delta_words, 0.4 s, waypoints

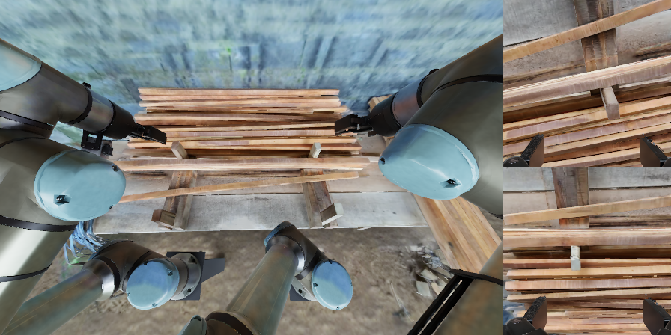R 283 336 302, 2 88 47, -100 1 2, 88. L -314 383 320, 2 92 40, -98 -7 19, 88. Camera 826, 0 87 49, 100 0 0

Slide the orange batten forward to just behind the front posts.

L right 44 down 108 away 11 tipnear 8 cw 26 tipleft 9
